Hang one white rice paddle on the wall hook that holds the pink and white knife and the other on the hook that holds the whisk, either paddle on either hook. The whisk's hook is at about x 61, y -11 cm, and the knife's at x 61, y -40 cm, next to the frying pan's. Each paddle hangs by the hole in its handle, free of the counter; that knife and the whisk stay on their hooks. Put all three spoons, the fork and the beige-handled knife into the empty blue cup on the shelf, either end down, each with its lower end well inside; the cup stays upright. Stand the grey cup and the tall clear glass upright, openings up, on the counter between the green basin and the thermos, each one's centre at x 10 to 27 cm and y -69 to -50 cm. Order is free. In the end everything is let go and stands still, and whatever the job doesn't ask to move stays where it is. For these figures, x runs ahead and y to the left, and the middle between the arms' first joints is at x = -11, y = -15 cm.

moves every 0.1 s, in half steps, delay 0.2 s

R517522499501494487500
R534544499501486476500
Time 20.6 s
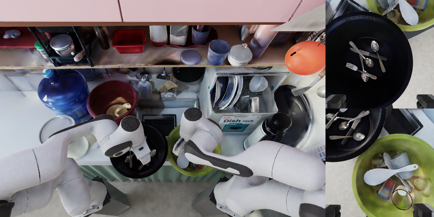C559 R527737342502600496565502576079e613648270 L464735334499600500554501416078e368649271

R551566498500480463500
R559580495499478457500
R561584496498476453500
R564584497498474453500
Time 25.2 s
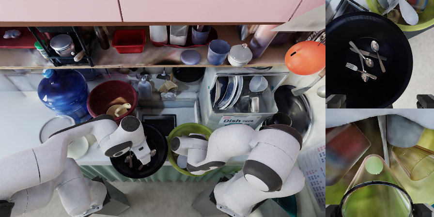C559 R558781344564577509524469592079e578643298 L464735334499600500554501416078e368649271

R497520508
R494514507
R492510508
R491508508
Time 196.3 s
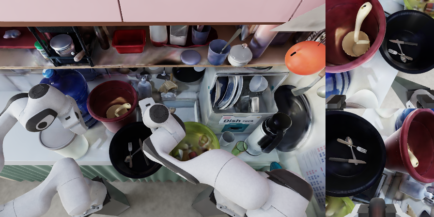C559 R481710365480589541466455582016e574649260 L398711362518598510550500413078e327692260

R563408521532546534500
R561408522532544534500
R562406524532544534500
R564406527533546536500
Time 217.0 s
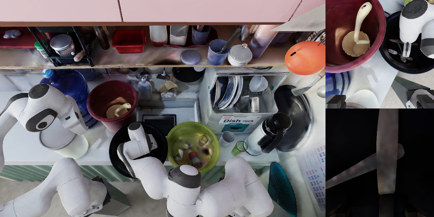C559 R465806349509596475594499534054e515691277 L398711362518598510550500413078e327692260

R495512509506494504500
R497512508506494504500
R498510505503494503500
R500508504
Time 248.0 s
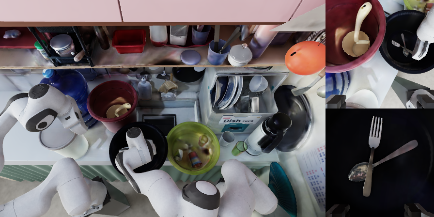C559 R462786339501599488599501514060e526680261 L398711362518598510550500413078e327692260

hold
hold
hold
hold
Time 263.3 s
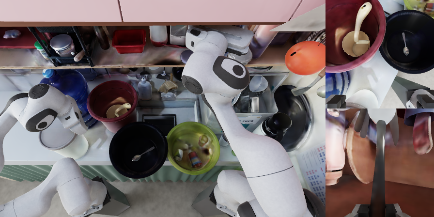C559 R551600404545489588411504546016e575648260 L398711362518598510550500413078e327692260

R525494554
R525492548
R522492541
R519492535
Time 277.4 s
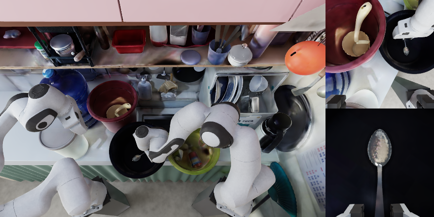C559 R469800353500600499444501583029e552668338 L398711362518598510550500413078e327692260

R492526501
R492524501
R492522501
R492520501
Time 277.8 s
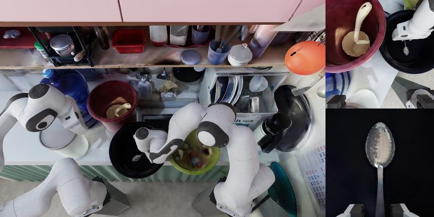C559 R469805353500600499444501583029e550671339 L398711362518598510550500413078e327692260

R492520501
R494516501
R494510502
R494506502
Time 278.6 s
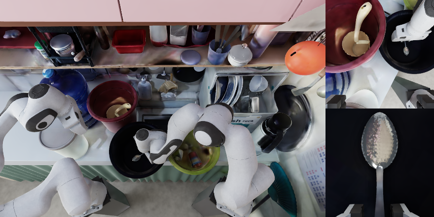C559 R469808353500600499444501583029e548674341 L398711362518598510550500413078e327692260

R494500501
hold
hold
hold
hold
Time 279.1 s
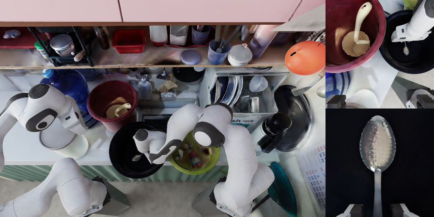C559 R468808353500600499444500583029e547674340 L398711362518598510550500413078e327692260

hold
R502500499500500500495
R502498499500500500495
R502498499500500500493
R502498499500500500493
R502498499500500500493
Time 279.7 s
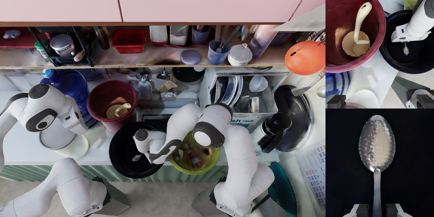C559 R468808353500600499444500583020e547674340 L398711362518598510550500413078e327692260

R502498499500500500495
R502498499500500500495
R502498499500500500495
R502498499500500500506
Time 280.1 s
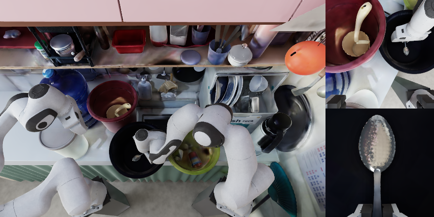C559 R468808353500600499444500583010e547674340 L398711362518598510550500413078e327692260

hold
R502478499
R500456500
R497416499
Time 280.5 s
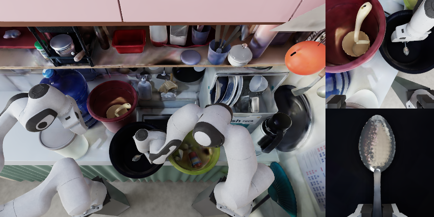C559 R468808353500600499444500583010e548673340 L398711362518598510550500413078e327692260

R497378497
R503350497
R511336495502496495500
R520334496503490492500
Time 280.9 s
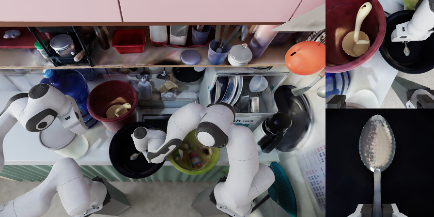C559 R464797353497600499446499584010e551669337 L398711362518598510550500413078e327692260

R526336495505484491500
R532342499507472491500
R538346503511462491500
R542352506513456490500
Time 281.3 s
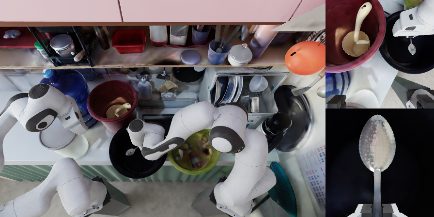C559 R462774354497600501442497581010e559658328 L398711362518598510550500413078e327692260

R544358507515452489500
R545362509517450489500
R545364509517448489500
R540404502512462488500
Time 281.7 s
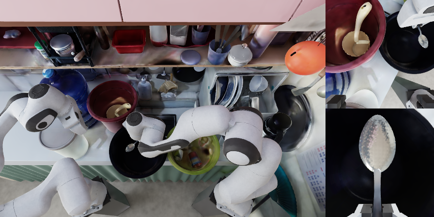C559 R464752356497600508426492567010e566649316 L398711362518598510550500413078e327692260

R534444499507476491500
R527478493502486490500
R525500492499492492500
R523506492497494493500
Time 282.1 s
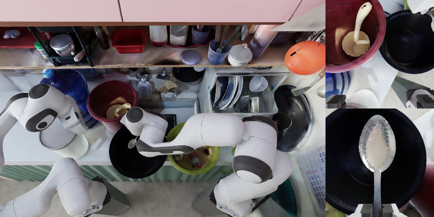C559 R466740357497599515417489555010e569645305 L398711362518598510550500413078e327692260

R521506493495496493500
R517502495496496495500
R511496495
R505494496
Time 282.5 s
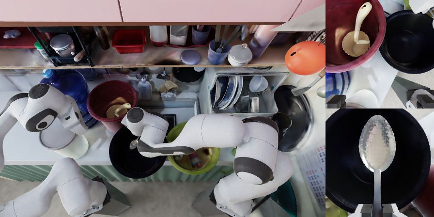C559 R468741357499599513416492553010e569645304 L398711362518598510550500413078e327692260

R501494497
hold
hold
hold
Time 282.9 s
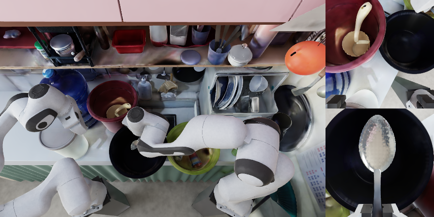C559 R469740356500599513415493552010e570645303 L398711362518598510550500413078e327692260

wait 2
R523460512510500493500
R545418524522500486500
R566378533533500480500
R577350537539498479500
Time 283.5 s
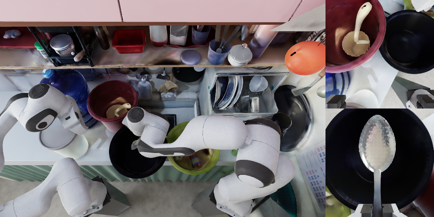C559 R471738358502599515415494552010e571644299 L398711362518598510550500413078e327692260

R580338535543498478500
R582338535543498478500
R585342536542498476500
R584346538542498476500
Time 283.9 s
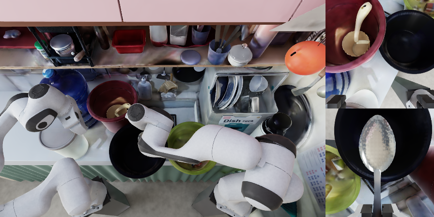C559 R481718363513594533414494550010e574643284 L398711362518598510550500413078e327692260

R583348543542498476500
R582348544540498477500
R582348544539498475500
R581346542539498475500
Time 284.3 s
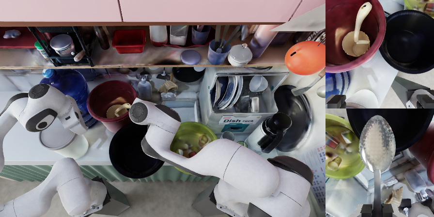C559 R494697368523583550413495549010e577645269 L398711362518598510550500413078e327692260

R581346542539498475500
R579346543539498475500e519512464
R579346543539498475500e519510468
R578348541539498475500
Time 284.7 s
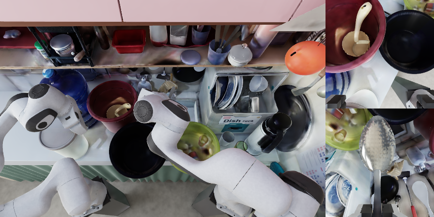C559 R505675374531569565412496547010e579647261 L398711362518598510550500413078e327692260

R578348541539498475500
R575348540540498477500
R574348542540496477500
R573346545540494477500
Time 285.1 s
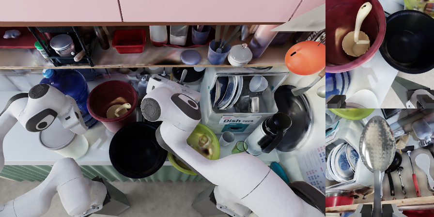C559 R518654379539551576412499547010e581649256 L398711362518598510550500413078e327692260

R574348547540494477500
R575348549541494474500
R578352551543496473500
R579356553543496473500e501496508
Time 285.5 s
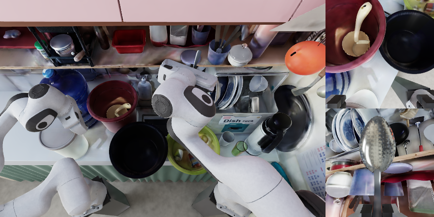C559 R530633385544531584411501546010e581651253 L398711362518598510550500413078e327692260

R579378564537496475500e500490520
R577398574534496477500
R566430585523496484500
R552458593517496489500
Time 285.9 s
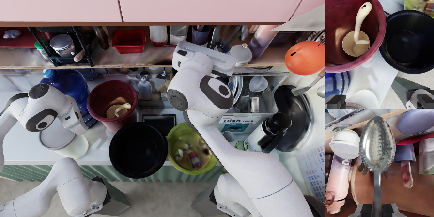C559 R543614391547509588412503547010e580651253 L398711362518598510550500413078e327692260

R538480599511494495500
R530490602508494499500
R524494596505494502500
R520494589505494502500
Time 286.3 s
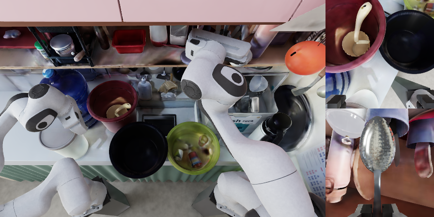C559 R552611402548502588412506548010e579649257 L398711362518598510550500413078e327692260

R516492578505494502500
R513490571505492502500
R508498560505492502500
R504506550503494503500
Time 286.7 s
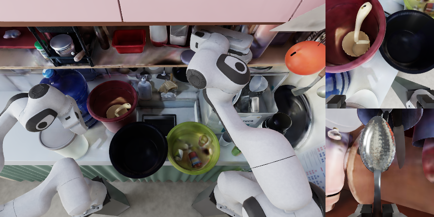C559 R556612411548502588412507548010e578647263 L398711362518598510550500413078e327692260

R497518538503494503500
R492528527502494504500
R490540522501494502500
R490550517499494503500
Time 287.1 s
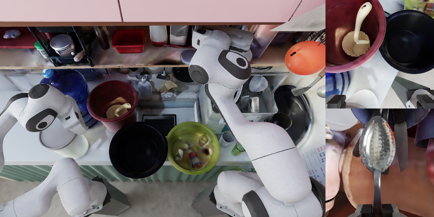C559 R558614414548503588412506548010e579646266 L398711362518598510550500413078e327692260

R488552514498494501500
R489538511501494502500
R489532509503494501500
R490528507503494501500
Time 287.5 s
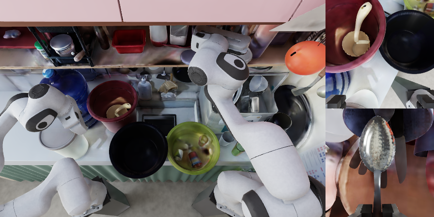C559 R557620416548506588412508547010e578646266 L398711362518598510550500413078e327692260

R489528505503494501500
R489526505503494501500
R489526505503494501500
R489524505503494501500
